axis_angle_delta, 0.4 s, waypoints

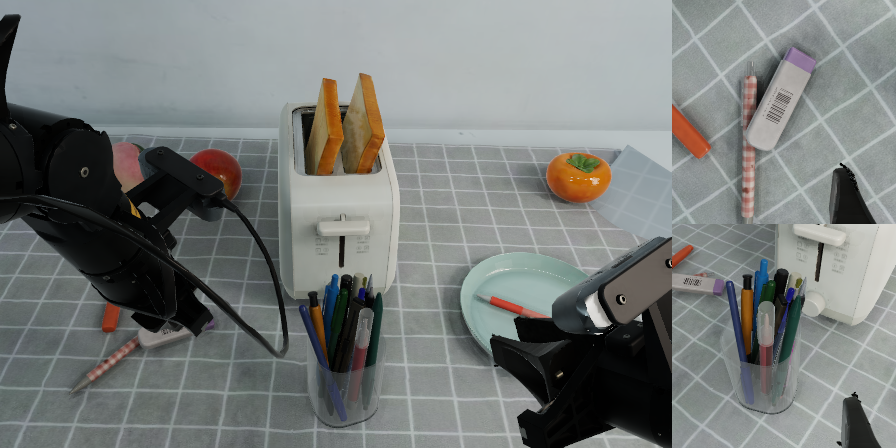R 261 -119 186, 70 48 -53, 57 -82 0, 22. L 345 167 125, 29 -10 -95, -60 -80 -10, 28. Camera 16 29 525, 74 -3 -67, -1 -100 3

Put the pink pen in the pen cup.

right position: -0.2 -1.0 0.8; rotation: -0.40 0.42 -0.82 2.5; gripper: 2.3
left position: 2.6 2.3 -2.4; rotation: 0.43 0.90 -0.02 12.2; gripper: 2.8
